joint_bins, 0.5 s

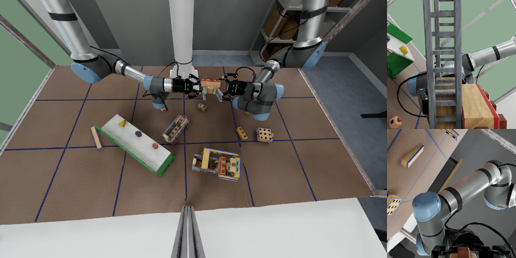R joints 24 -48 75 16 101 -111, 379 112 308, 11 99 -3, -58 8 81, 32. L joints -48 -119 -77 -225 -135 -92, 387 174 329, -24 -97 -11, -59 5 81, 73. Camera 857 1 809, -41 7 -91, 6 100 5

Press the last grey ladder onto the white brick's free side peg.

128 128 128 128 128 128 0 123 130 130 120 126 122 213
